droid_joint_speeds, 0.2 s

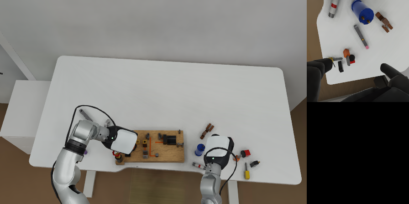R joints 15 -36 6 -38 -91 20 50, 308 -288 166, 29 -42 -86, 96 10 27, 83, tips -8 60 198, -15 163 200, -17 98 120, -37 101 116, -58 103 121. L joints -82 49 -69 35 111 -75 62, 337 97 156, 30 -2 -95, -41 -91 -11, 15, tips -6 88 195, -5 119 198, 5 92 124, 26 97 121, 46 101 126. Camera -3 -30 1193, 45 0 -89, 0 -100 0

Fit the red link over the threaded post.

[0.00, 0.00, 0.00, 0.00, 0.00, 0.00, 0.00, 0.08, 0.000, 0.000, 0.000, 0.000, 0.000, 0.000, 0.000, 0.000, 0.000, 0.000, 0.000, 0.000, 0.000, 0.000, 0.000, -0.08, -0.17, -0.36, 0.22, -0.04, 0.25, 0.21, 1.00, 0.000, 0.000, 0.000, 0.000, 0.000, 0.000, 0.000, 0.000, 0.000, 0.000, 0.000, 0.000, 0.000, 0.000, 0.000]
